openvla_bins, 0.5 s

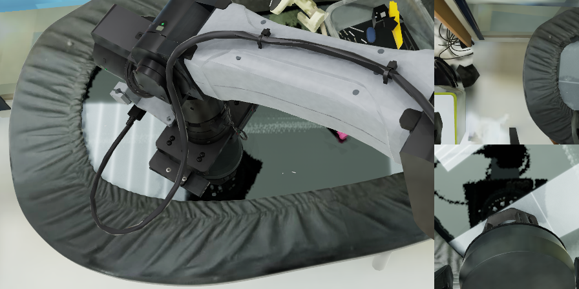R -5 8 697, 10 38 92, 52 -80 28, 91. L -351 -86 486, 2 -13 99, 99 -11 -4, 98. Camera 700, -7 -37 -93

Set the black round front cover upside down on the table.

128 128 128 128 128 127 223 128 128 128 128 128 128 255
